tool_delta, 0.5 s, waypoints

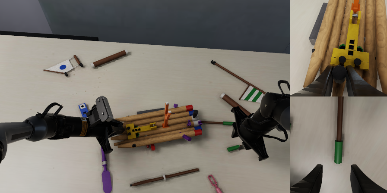R 294 665 274, -3 100 0, 26 1 -96, 34. L -84 674 324, 72 64 27, 35 0 -94, 16. Camera 734, 0 83 55, 100 0 0

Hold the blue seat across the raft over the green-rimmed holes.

R500500500500500500501 L500501500499500499522
